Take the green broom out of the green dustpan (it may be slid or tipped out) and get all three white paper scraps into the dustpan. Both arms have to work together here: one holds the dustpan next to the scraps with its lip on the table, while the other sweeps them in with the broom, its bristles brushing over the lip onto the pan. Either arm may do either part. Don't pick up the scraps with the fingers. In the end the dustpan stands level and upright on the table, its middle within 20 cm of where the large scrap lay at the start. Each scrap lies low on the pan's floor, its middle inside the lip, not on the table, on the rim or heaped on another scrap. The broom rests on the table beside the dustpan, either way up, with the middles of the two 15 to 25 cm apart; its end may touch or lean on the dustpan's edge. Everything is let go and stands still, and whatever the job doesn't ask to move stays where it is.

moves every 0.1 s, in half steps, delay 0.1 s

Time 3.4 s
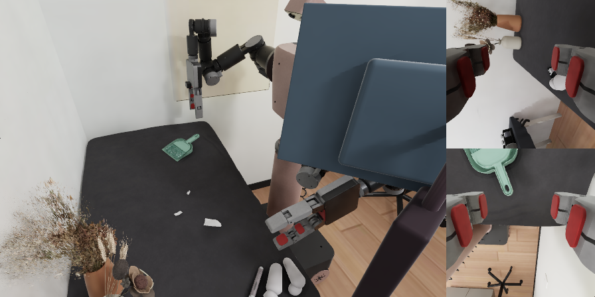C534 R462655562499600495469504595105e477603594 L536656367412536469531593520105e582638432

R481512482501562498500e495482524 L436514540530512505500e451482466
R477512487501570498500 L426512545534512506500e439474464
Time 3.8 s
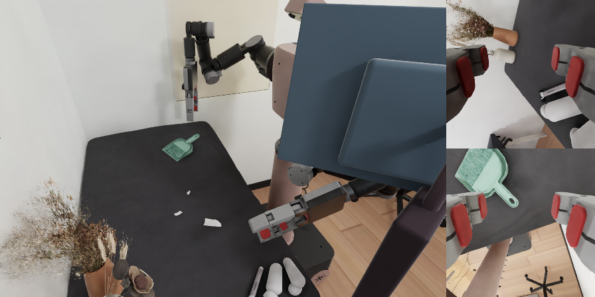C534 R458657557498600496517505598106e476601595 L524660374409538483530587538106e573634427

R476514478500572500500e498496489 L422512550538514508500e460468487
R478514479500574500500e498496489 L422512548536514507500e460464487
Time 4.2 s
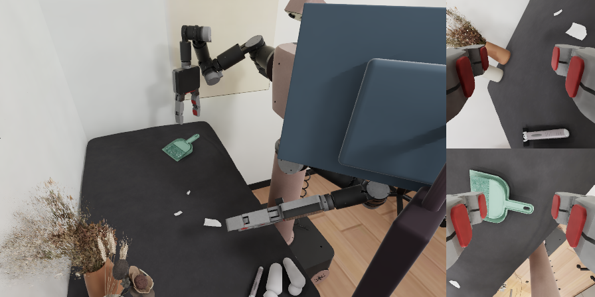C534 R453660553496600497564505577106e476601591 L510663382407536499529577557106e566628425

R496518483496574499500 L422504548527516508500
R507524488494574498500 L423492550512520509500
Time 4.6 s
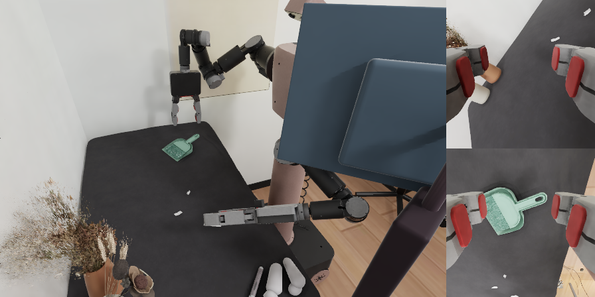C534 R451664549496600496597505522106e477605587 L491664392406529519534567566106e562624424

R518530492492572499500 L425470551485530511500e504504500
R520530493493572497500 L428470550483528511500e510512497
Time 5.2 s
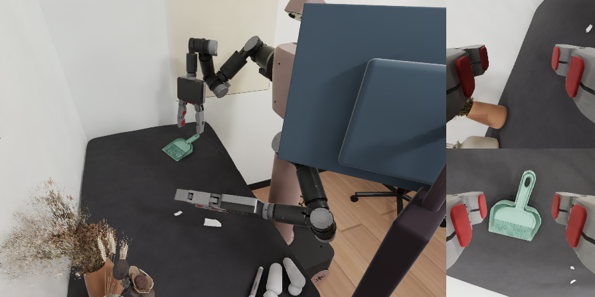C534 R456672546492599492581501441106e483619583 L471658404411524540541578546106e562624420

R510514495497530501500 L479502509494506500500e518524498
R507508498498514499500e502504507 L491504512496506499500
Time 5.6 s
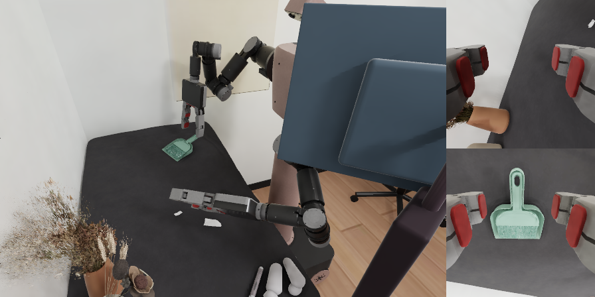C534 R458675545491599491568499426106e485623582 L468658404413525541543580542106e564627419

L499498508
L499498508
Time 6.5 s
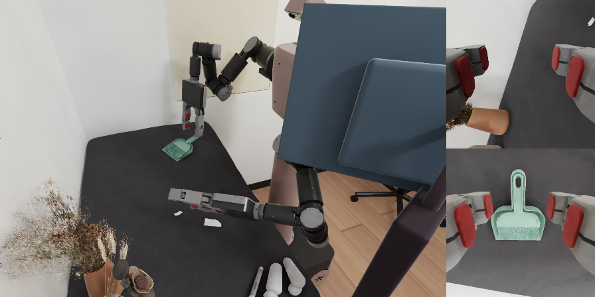C534 R458676546490599491568500426092e486624584 L466659405414527543545580540106e563627418

R502550507497500503475 L467516496489508496500e509518476
R500552506497500503490 L467514498489508496500e512524473
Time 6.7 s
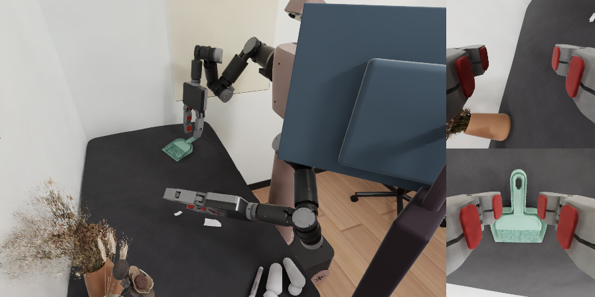C534 R458679546489599490568500426061e487626585 L463660406415529544546581537106e562626417

R499550504497500503483 L470518501489508496500
R494542498 L469516497489508496500
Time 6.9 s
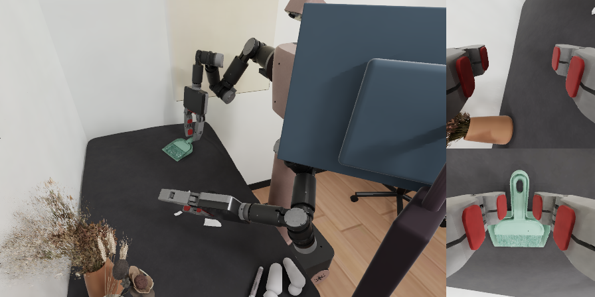C534 R457685546488599488568500426046e490630589 L459662405417532545549581532106e564629414

R491536495497500501495 L469514497489508496500
R488524491499500504494 L469514497491508496500e505512459
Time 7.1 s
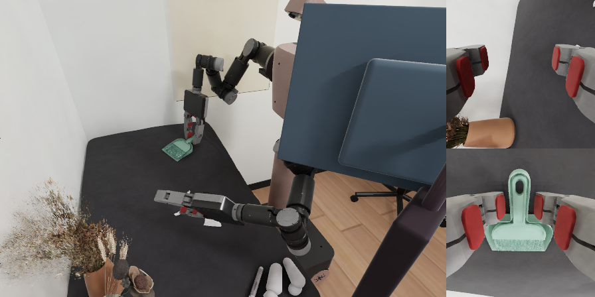C534 R457690545487598487568499426048e492633592 L455664405419536546551582526106e563628410

R487514489 L470514495491508496500e508514452
R488506487500500500494 L477518498489508496500
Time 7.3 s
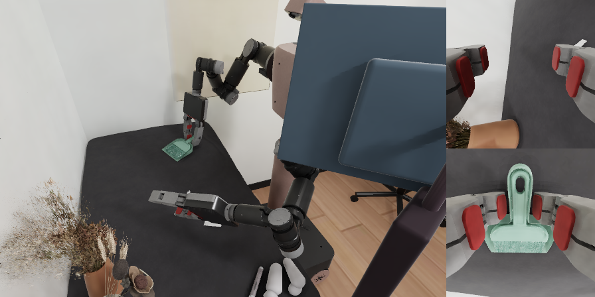C534 R455693545486598487568500426046e493634593 L451665404421539547553582522106e563629406

R490502492500500500494 L480510497490506498500
R495500496500500500494 L484506498492500504500
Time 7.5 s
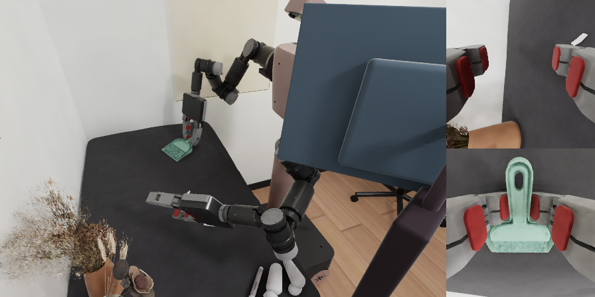C534 R454693544486598487568500426037e493634593 L449667404422542548554582517106e563629403

R498500499500500500490e504506489 L489504500493498506500e520526503
Re507506488 L493504506494498504500e526532504
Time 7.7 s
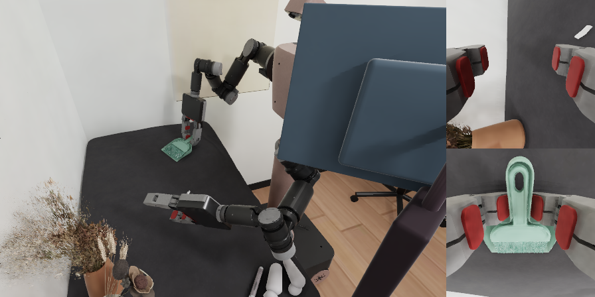C534 R453693543485598487568500426028e493634592 L447667403421542546553584515106e563630402

R501500498498500499494 L498508506492496504500
L499504504497498503500
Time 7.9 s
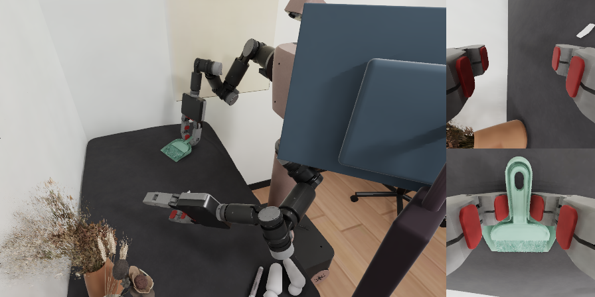C534 R453693543485598487568501427026e493634591 L447668403421542545552584513106e565632402

Le507508498
hold
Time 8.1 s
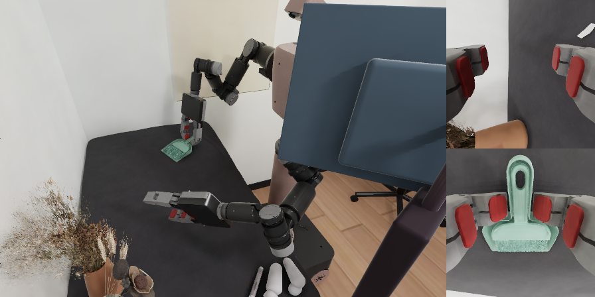C534 R453693543485598486568500427022e493634591 L446668404420541543551585513106e566633404

hold
hold
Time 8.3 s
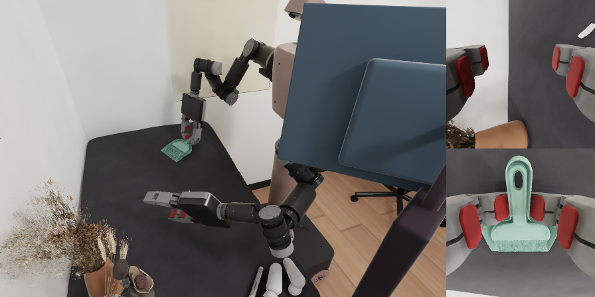C534 R453693543485598486568500427023e493634591 L446668404420541544551585513106e566634403

hold
hold
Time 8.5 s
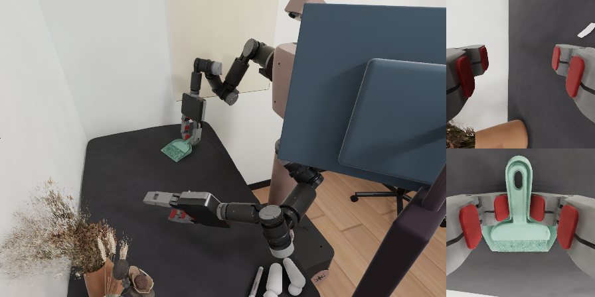C534 R453693543485598486568500427023e493634591 L446668404420541543551585513106e566634403

R503500486500496500500 L498500499497498503500
R504500474500492500500 L496502500493496506500
R502498449501482498500 L495502502493496506500
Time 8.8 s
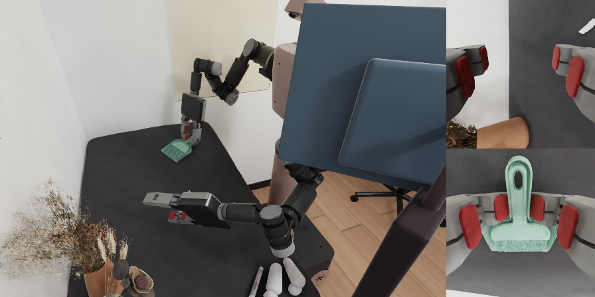C534 R453693542485598486569500427023e493634590 L446668403419541541549586512106e567634405

R503496429503474499500 L495504502493496506500e527526508
R503496418502472501500 L496502500493494506500e532530506
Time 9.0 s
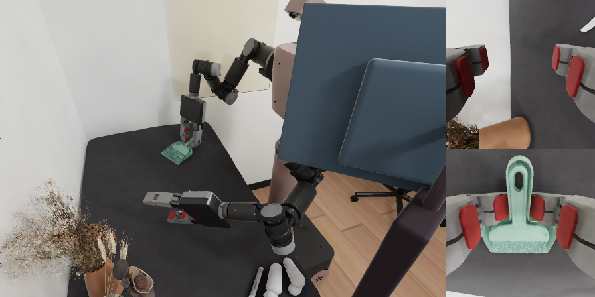C534 R454693535488598486575500433023e491632587 L445668404417540540547588511106e569636407

R503496413500470500500 L499508502492496505500
R502494415501470498500 L498504499489496507500
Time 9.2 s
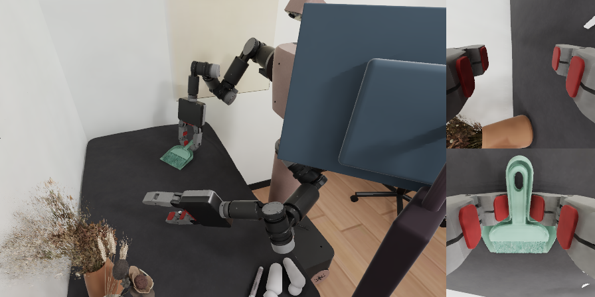C534 R454693526489598485581500442023e489629582 L445669403416539537545589509106e572638407

R504492416503472499500 L497500501489496507500
R503486424507478498500e489454427 L497500503484500509500e528522504
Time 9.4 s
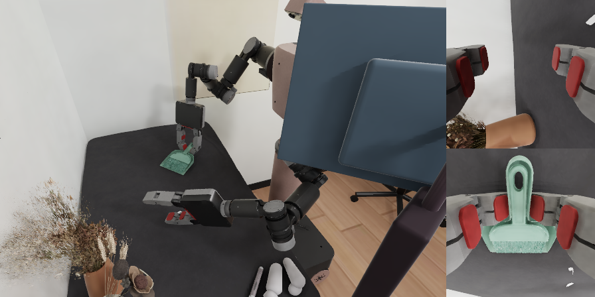C534 R455692517492598485587500452023e487625576 L445669403414538534543590506106e573639410

R502482432510484495500 L497500501477502511500e534528496
R502474443513488494500 L503504503472504511500
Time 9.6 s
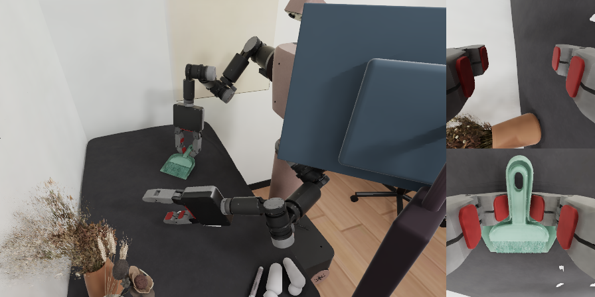C534 R455691510494599487591500458023e486620568 L444668404413538532540592500106e576641410

R502468456517492494500 L500500504470504510500
R502466477520496493500 L499498502470504510500
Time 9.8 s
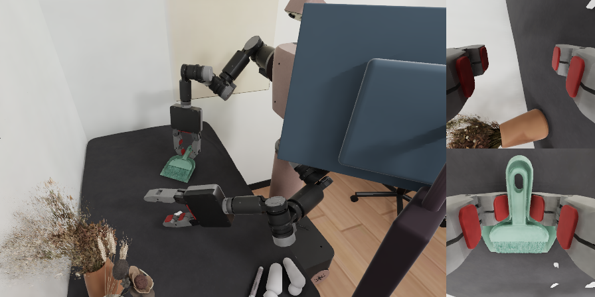C534 R456689505497600493592500462023e486611560 L444669403412538529536593489106e578643411

R503464497519498494500 L501496503470504510500e534522489
R507472515512498496500 L501496503471504508500e539526482
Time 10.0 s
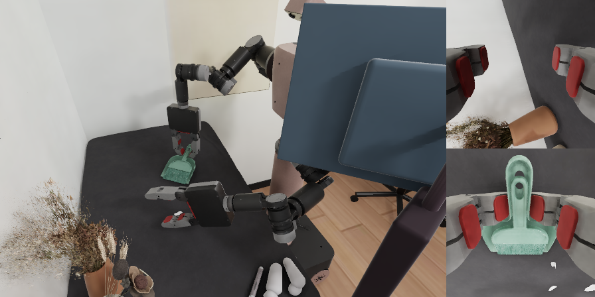C534 R456685503500600500593500463023e486601552 L444669403411537526532592478106e580645412

R511482528 L502500505469506510500
R511490534 L503498503470504510500
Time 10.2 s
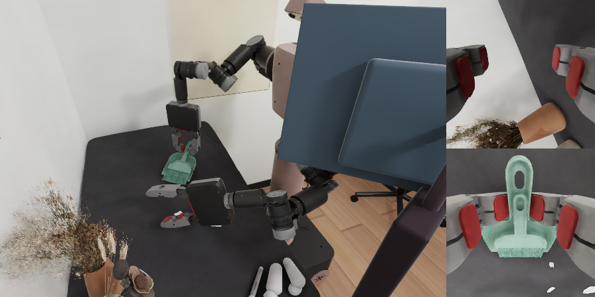C534 R457683504500600503593501464023e487596549 L444668404411538525530591471106e583647410

R514496537497500501500 L504498501471502508500
R515500540492500504500e483558562 L503496503471502508500e529516485
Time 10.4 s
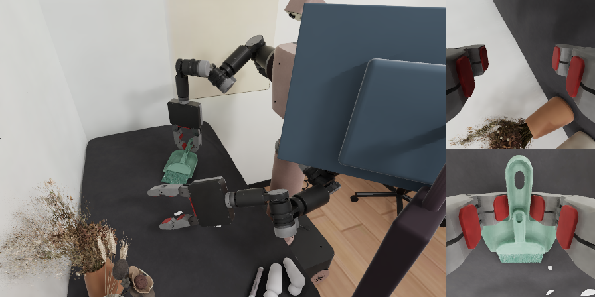C534 R458681509500600504594501465023e485601554 L445669403409537521526587457106e586648410

R514504542490500505500e487560568 L503496503474504507500e531518475
R515502546490500505500 L505500508480500507500
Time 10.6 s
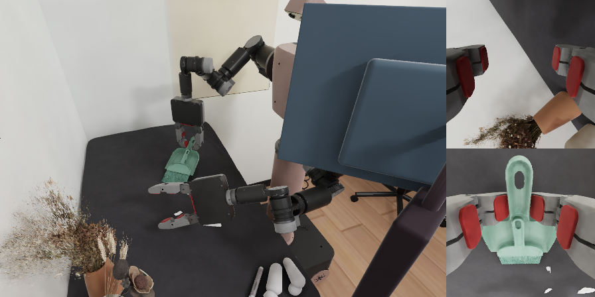C534 R460681511500600501593501464023e484605558 L444668404409536518523584451106e589649410

R515498544489500502500 L505496510488494510500
R512494541490500503500 L508498518495490513500
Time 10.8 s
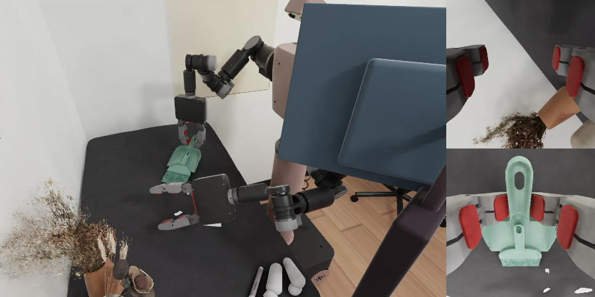C534 R462681518498600496593501464023e483613566 L445668404407535514521579443106e592651411

R513490539490500503500 L510498519501488515500e555512529
R511492528492500504500 L514498520501488513500e556510521
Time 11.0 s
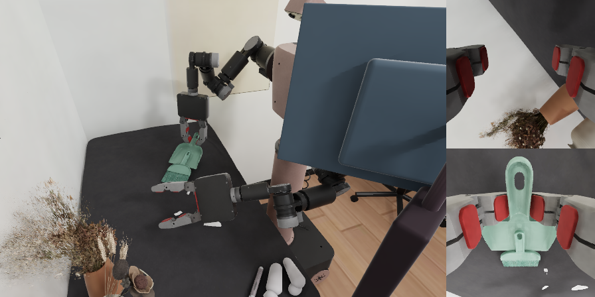C534 R463680522497600493593501464023e484617571 L445668405405530510519579442106e597652415

R506494517 L517500517500488513500
R502498507 L520498516501486513500
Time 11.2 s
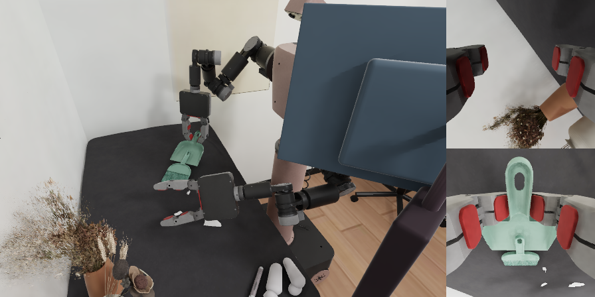C534 R464679524496599490593501464023e484619574 L446668407404526507518580443106e601653416

L522498517501486513500
L524498515500488513500
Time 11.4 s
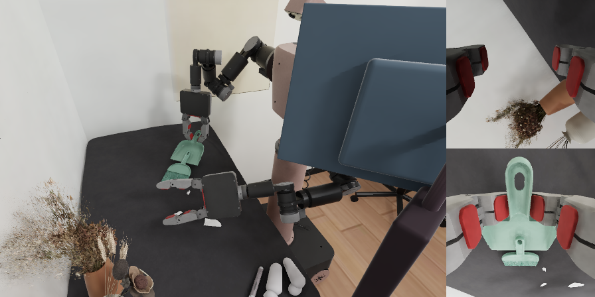C534 R464679525495599490593501464023e484619574 L449667408402520500516581444106e608653418

L527498514500488513500
L527498514500488513500
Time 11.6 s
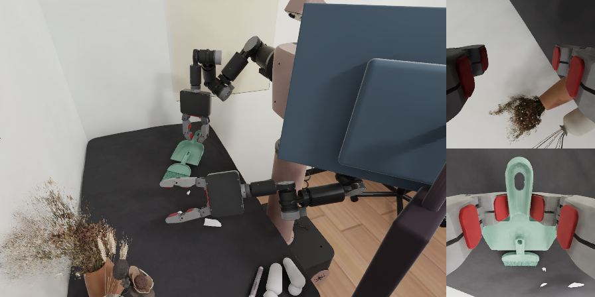C534 R464679525495599490593501464023e484619574 L450667409401516497515582445106e611654418

L530498518498488512500
L525496514498490510500
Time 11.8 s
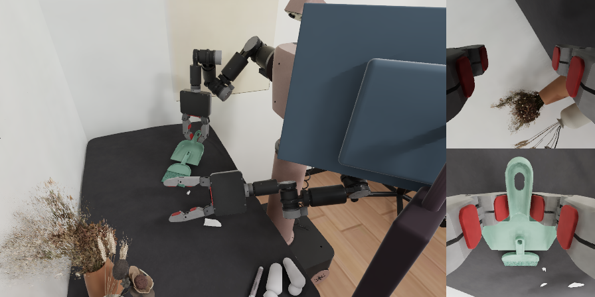C534 R464679525495599490593501464023e484619574 L454666411401510491514583445106e615654416

L520496510499492508500e509504486
L509496504499496504500e503502486
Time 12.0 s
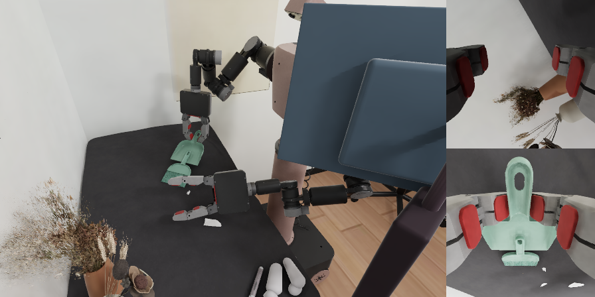C534 R464679525495599490593501464023e484619574 L456666412401507487513583445106e617655415

L503498503
L503494499
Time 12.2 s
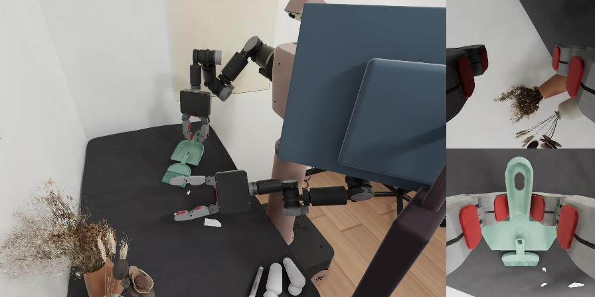C534 R464679525495599490593501464023e484619574 L457667413401506486513582445106e617655414

L501494498
L501496498
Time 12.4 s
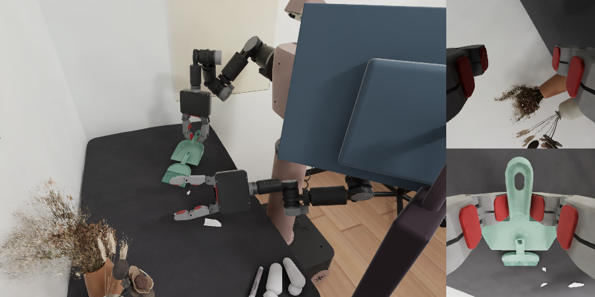C534 R464679525495599490593501464023e484619574 L457667413401506486513582445106e617655414

L501496498
L501496498
hold
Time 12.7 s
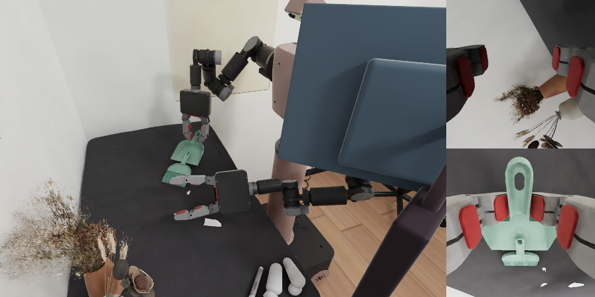C534 R464679525495599490593501464023e484619574 L457667413401506486513582445106e617655414

hold
hold
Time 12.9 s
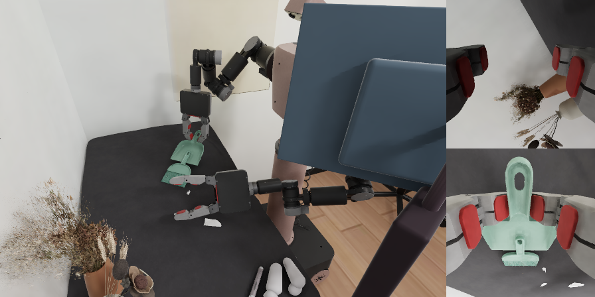C534 R464679525495599490593501464023e484619574 L457667413401506486513582445106e617655414

R499490502497498501500 L505500521518502503500
R499482504496498500500 L507502543535504503500
R495466502496496500500 L513504569551508500500
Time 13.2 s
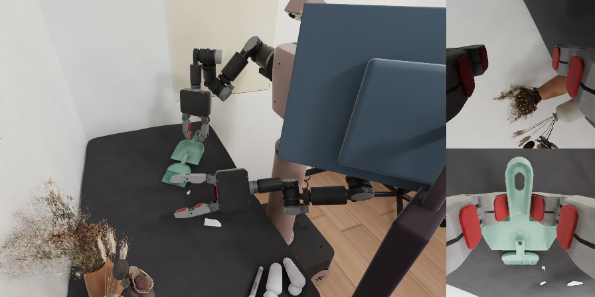C534 R464678525495599489594500465023e484619575 L458666415401506488511587453106e618655414

R493450502495496502500 L519502586566510499500
R493442491 L521502593572508497500
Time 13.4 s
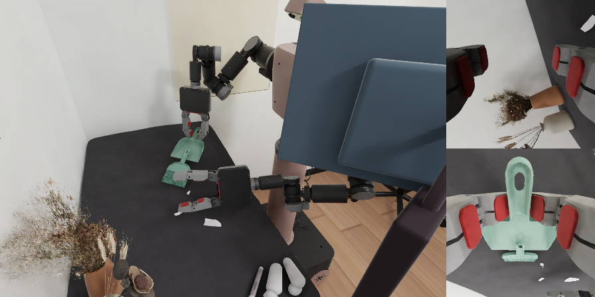C534 R464674526495599488594500466023e483617575 L459667423401508492510596473106e619655415

R492442482497498501500 L522504594572508495500
R489444472 L525502593571506493500
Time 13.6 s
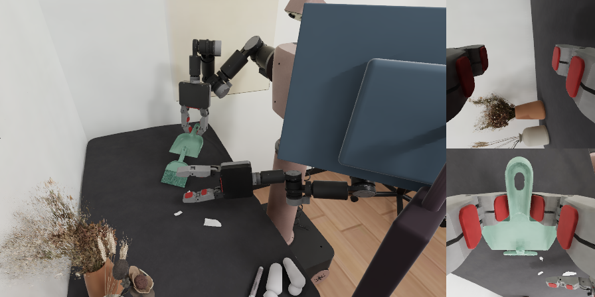C534 R463668525495599487594500467023e482613573 L462668433401511498511599499106e621654418

R489444468 L527502593572506491500
R488450463 L528502592573504489500
